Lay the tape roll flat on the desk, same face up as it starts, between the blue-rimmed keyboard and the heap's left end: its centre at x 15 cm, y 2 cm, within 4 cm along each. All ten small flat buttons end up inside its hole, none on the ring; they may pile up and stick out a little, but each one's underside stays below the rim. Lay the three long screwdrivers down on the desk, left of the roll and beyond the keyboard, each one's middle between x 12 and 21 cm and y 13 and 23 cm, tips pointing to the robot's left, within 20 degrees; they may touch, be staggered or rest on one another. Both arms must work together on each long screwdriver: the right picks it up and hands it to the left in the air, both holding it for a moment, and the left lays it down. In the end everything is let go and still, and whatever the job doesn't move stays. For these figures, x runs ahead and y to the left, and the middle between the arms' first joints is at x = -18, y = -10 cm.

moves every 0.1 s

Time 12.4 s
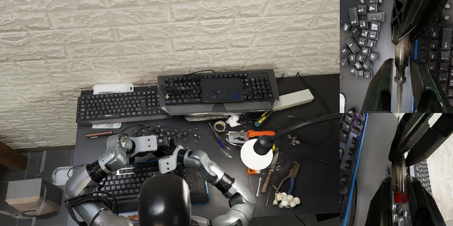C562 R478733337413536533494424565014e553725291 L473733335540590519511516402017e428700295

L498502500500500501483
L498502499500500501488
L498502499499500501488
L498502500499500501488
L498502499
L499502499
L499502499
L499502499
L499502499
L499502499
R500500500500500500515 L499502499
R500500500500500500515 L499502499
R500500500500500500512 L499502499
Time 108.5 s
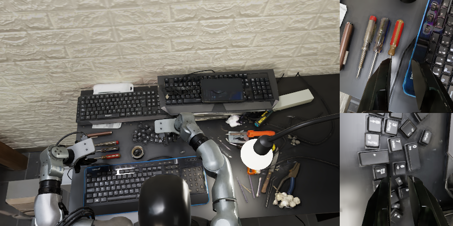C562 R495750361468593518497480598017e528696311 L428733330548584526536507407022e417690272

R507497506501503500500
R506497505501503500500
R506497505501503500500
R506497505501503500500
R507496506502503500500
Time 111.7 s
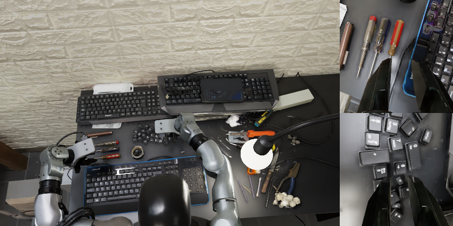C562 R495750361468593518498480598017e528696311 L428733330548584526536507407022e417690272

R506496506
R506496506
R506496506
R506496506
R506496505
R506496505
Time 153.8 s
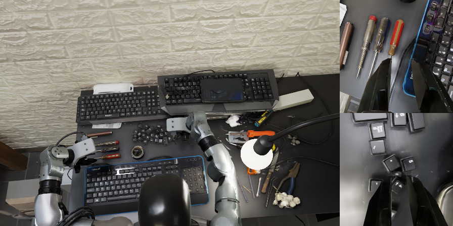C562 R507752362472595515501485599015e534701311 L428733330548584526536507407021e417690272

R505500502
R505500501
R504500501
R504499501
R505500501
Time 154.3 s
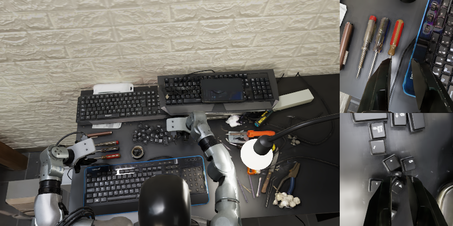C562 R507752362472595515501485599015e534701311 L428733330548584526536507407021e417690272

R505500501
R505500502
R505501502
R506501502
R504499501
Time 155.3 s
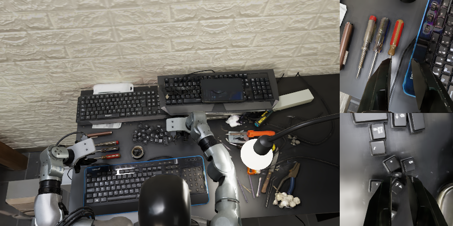C562 R507752362472595515501485599015e533701310 L428733330548584526536507407021e417690272

R506500502
R507504502499503500500
R507506502
R507508502
R506509502
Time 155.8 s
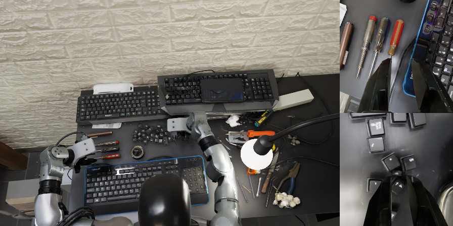C562 R508753362472595515501485599015e533702310 L428733330548584526536507407021e417690272

R505507501
R505504501
R506502501
R506502500
R505502500
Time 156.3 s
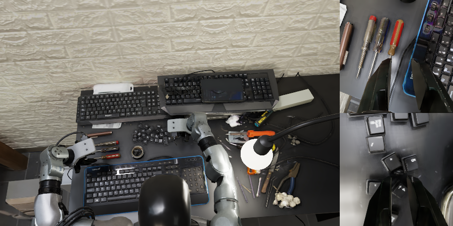C562 R508755362472595515501485599015e532702310 L428733330548584526536507407021e417690272

R505501501
R505501501
R505501501
R505501501
R505501501
R505501501
R505501501
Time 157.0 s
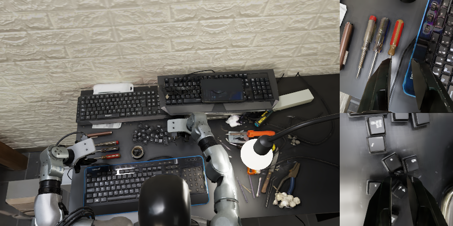C562 R508755362472595515501485599015e532702310 L428733330548584526536507407021e417690272

R505501501
R505501501
R504501500
R502500500
hold
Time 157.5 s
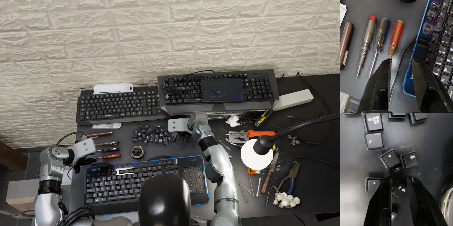C562 R509755362472595515503485599015e532702310 L428733330548584526536507407021e417690272

hold
hold
R500500499
R498500499
R495500499
R494500498
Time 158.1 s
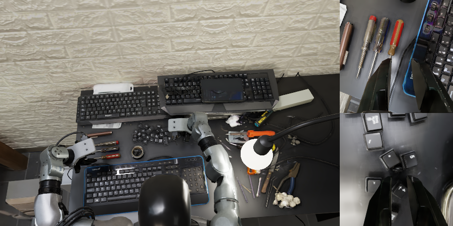C562 R508755362473595515504485599015e532702310 L428733330548584526536507407021e417690272

R494500498
R495500499
R497500499
R498500500
R498500500
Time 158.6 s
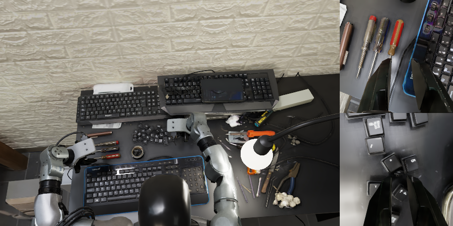C562 R508755362473595515504485599015e532702310 L428733330548584526536507407021e417690272

R498500500
R498500499
R498500499
R498500499
hold
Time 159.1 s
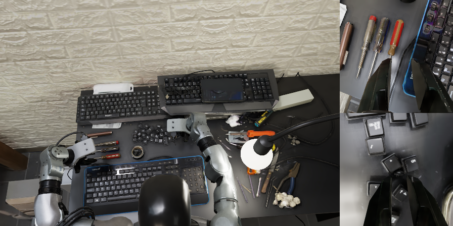C562 R507755362473595515504485599015e532702310 L428733330548584526536507407021e417690272

hold
hold
hold
R497500500
R495500500
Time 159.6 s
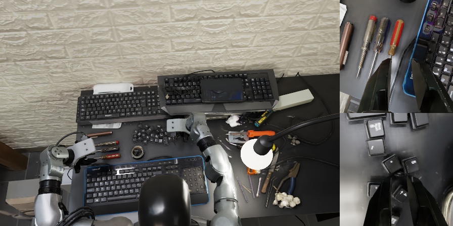C562 R507755362473595515504485599015e532702310 L428733330548584526536507407021e417690272

R496500500
R496500500
R497500499
R497500499
R497500499
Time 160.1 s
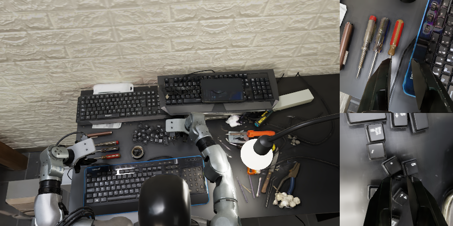C562 R506755362473595515504485599015e531702310 L428733330548584526536507407021e417690272

hold
hold
hold
hold
R498500500500500500485
R499500500500500500485
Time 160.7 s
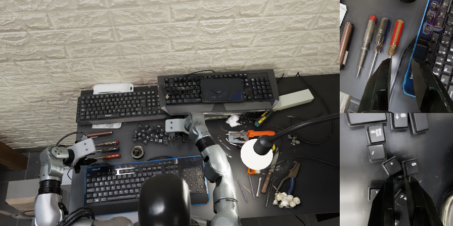C562 R506755362473595515504485599010e531702310 L428733330548584526536507407021e417690272

R500500500500500500491
R500500500500500500490
R500500500500500500490
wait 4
R496488498500501501490
R492476497499502501490
R471478487498508506490
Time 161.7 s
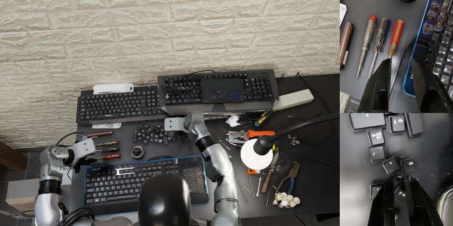C562 R504751361473595516506485599010e531702310 L428733330548584526536507407021e417690272

R452487478497513510490
R439493472496517513490
R436494470496518513490
R439495472496520513490
R441495473495520513490
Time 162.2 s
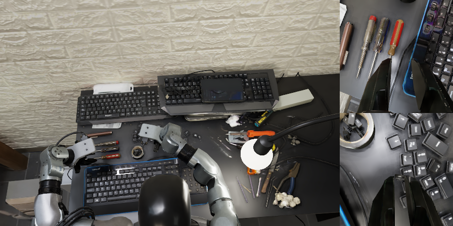C562 R478749349461590519530493595010e522705308 L428733330548584526536507407021e417690272

R449496477496518512490
R457497481496516510491
R470497488497513507491
R480498492498510505491
R491497498499505503491
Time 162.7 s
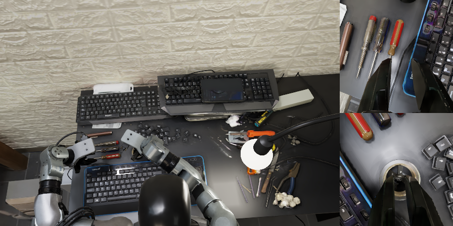C562 R461748341454586522547502588010e510707303 L428733330548584526536507407021e417690272

R496497500
hold
R499498501
R499498501
R499498501
R499498501
R499498501
hold
R499498501
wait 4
R503502501
R506505501
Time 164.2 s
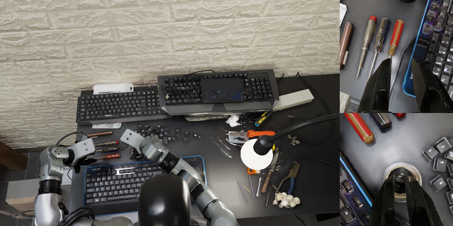C562 R461748341454586522549503587010e510707303 L428733330548584526536507407021e417690272

R507506500
R507506500
R505504499501500500514
R503503499501500500507
R501501499500500500505
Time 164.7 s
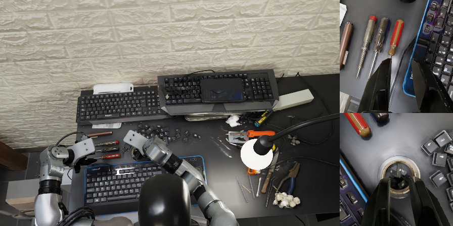C562 R463749341453585523549503587018e512710303 L428733330548584526536507407021e417690272

R502501500
R502502500
R502502500
R502502500
R501493500
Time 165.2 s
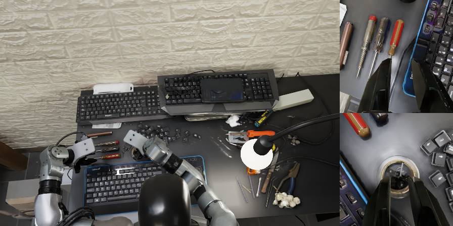C562 R463749342453585523549503587018e512710303 L428733330548584526536507407021e417690272

R501485500
R517488503501501501500
R531495506502501504500
R548500510504501506500
R553499510505501508500
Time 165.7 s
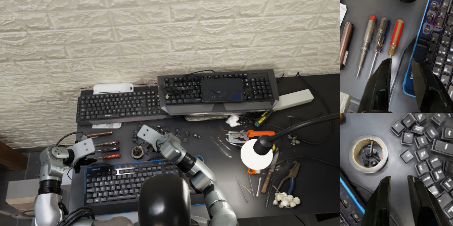C562 R478747347453583530553500585018e524714305 L428733330548584526536507407021e417690272

R557498511505504508500
R555495511505506509500
R554492513504513508500
R554493514504517507500
R549493513503521506500
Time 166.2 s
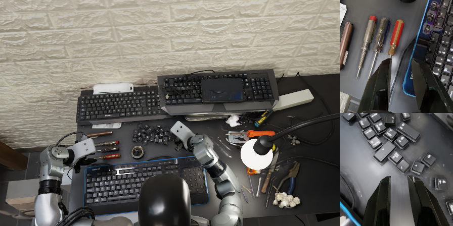C562 R501747351451577541565501576018e542720300 L428733330548584526536507407021e417690272

R549494514502523504500
R545494513501523503500
R546496513501523501500
R538499510500519501500
R532502507500516500500
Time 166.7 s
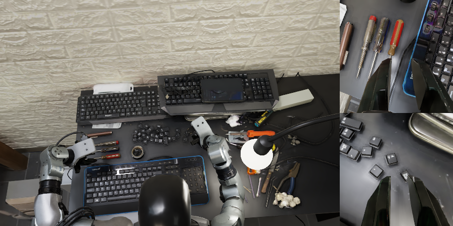C562 R519745357463574556585503553018e546723297 L428733330548584526536507407021e417690272

R520509504500509500500
R512516501499505500500
R505512500
R503506500
R503503500
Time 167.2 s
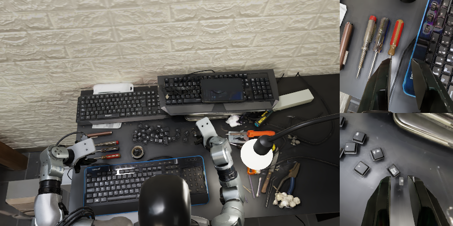C562 R523748358467574559589503546018e546724295 L428733330548584526536507407021e417690272

R503503499
R503503499
R503503499
R503503499
R503503499
R503503498
R503503498
R502501499
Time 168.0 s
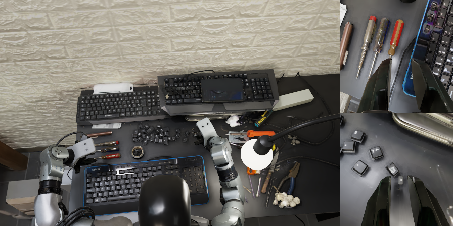C562 R524749357467574558589503546018e546725295 L428733330548584526536507407021e417690272

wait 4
R502508500
R502515500500501499500
R501517501
R500516501
R500509501
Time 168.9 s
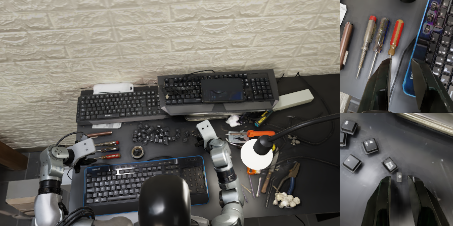C562 R524754357469575559589502545018e546727293 L428733330548584526536507407021e417690272

R499505500
R499502500
R499502500
R499502499500500500482
R499502499500500500482
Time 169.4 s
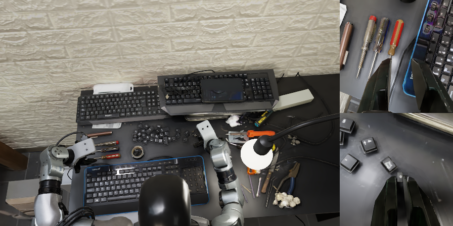C562 R524755358469575559589502545006e546727293 L428733330548584526536507407021e417690272

R499501499500499500494
hold
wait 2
R496490499
R494479498500498500496
R474480493501493500496
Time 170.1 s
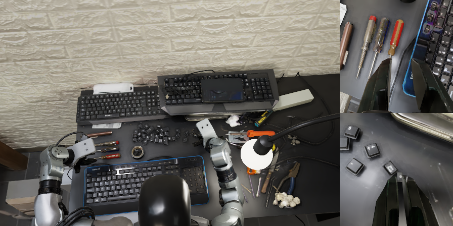C562 R523751358469574559589501546005e545726294 L428733330548584526536507407021e417690272

R455488487501488501496
R441495484502484501496
R438496484502483501496
R437498483501483500496
R437498483500483498496
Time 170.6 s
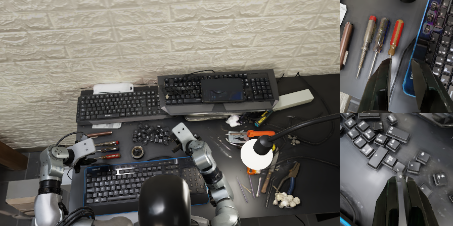C562 R498747352454572552576502565005e536725297 L428733330548584526536507407021e417690272

R439500483497483496496
R441503483495484494496
R443505482493484492496
R444505482493484491496
R451505484493486492496
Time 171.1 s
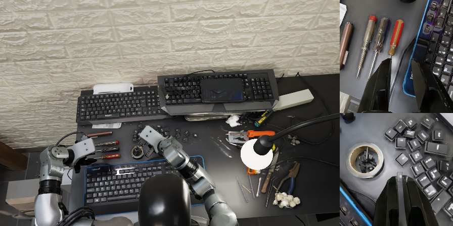C562 R472746346450578536558499581005e521718302 L428733330548584526536507407021e417690272

R458507485493488493496
R470507487494491495496
R478505490495494496496
R487503493497496498496
R493502495498498499496
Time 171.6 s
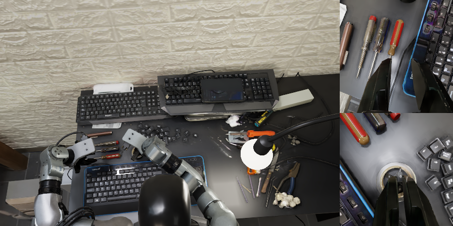C562 R462748343452584527550501587005e511710303 L428733330548584526536507407021e417690272

R497501497
R497500497
R496499497
R496499497
R496499497
R496499497
